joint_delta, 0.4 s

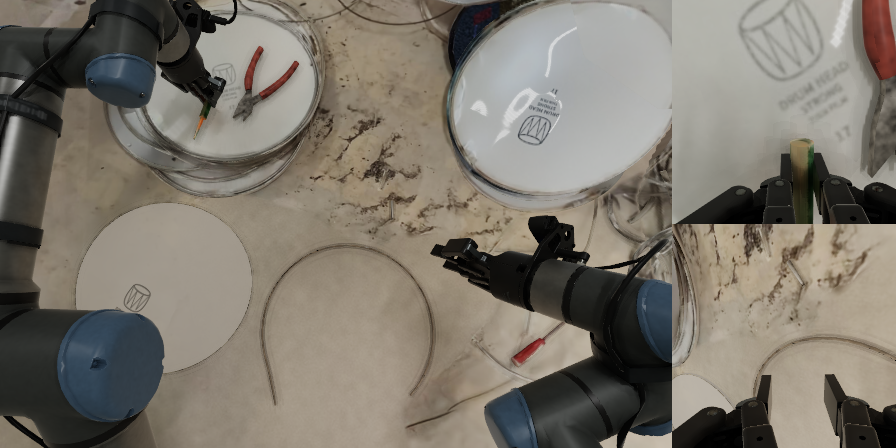R joints -67 -89 -123 -30 111 63, 500 -229 208, 27 50 -82, -50 -66 -56, 38. L joints -90 -147 -33 -90 90 13, 846 260 130, 0 0 -100, -26 -97 0, 15. Camera 459 -41 794, 17 1 -99, 2 -100 -1

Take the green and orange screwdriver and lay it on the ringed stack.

R451599345377368536501 L500500500500500500485
